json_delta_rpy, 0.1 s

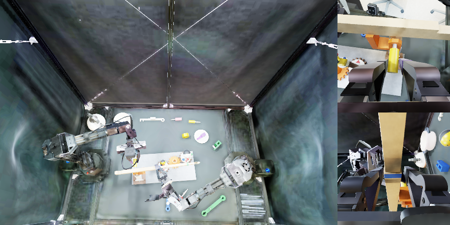R -47 58 236, 81 58 0, -1 1 -100, 33. L -13 179 213, -65 -12 -75, -22 98 3, 17. Camera -232 12 1256, 45 -1 -90, 1 -100 2

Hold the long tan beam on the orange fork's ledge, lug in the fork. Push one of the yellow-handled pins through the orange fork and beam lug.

{"right": {"position": {"x": 0.5, "y": 0.0, "z": 0.2}}, "left": {"position": {"x": -1.2, "y": -0.4, "z": 0.4}, "rotation": {"roll": 0.0, "pitch": 0.2, "yaw": 0.1}, "grip": 0.03}}
